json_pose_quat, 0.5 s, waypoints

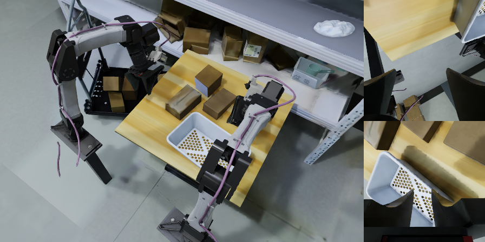R 392 -184 158, 27 56 -78, 53 -76 -37, 31. L 280 170 170, -9 -43 -90, 1 -90 43, 86. Camera -122 -368 978, 41 34 -85, 64 -77 0
{"right": {"position": [0.392, -0.184, 0.158], "rotation": [0.253, -0.915, -0.231, -0.212], "gripper": 0.031}, "left": {"position": [0.280, 0.170, 0.170], "rotation": [0.221, 0.974, -0.007, -0.047], "gripper": 0.086}}

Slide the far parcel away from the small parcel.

{"right": {"position": [0.452, -0.069, 0.128], "rotation": [0.205, -0.852, -0.296, -0.380], "gripper": 0.030}, "left": {"position": [0.272, 0.189, 0.182], "rotation": [0.238, 0.970, -0.036, -0.033]}}
